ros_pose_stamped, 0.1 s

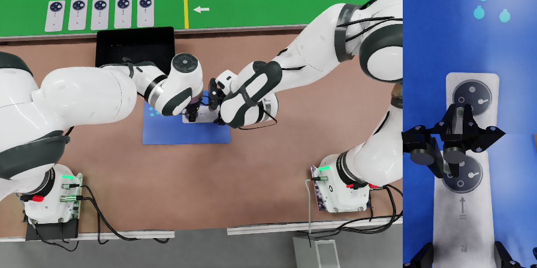R 258 -84 9, 1 35 -94, 100 -2 1, 73. L 245 10 44, -1 -3 -100, 100 2 -1, 12. Camera -158 -8 1029, 31 -1 -95, -4 -100 0
right_pose: {position: {x: 0.2582, y: -0.0841, z: 0.0089}, orientation: {x: -0.700, y: -0.691, z: -0.130, w: 0.123}}
right_gripper: {position: 0.0735}
left_pose: {position: {x: 0.2451, y: 0.0096, z: 0.0445}, orientation: {x: 0.701, y: 0.713, z: -0.013, w: 0.006}}
left_gripper: {position: 0.0121}

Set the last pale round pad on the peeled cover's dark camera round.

right_pose: {position: {x: 0.2559, y: -0.0869, z: 0.0079}, orientation: {x: -0.700, y: -0.692, z: -0.127, w: 0.123}}
right_gripper: {position: 0.0602}
left_pose: {position: {x: 0.2653, y: 0.0143, z: 0.0449}, orientation: {x: 0.707, y: 0.707, z: 0.001, w: 0.000}}
left_gripper: {position: 0.0015}
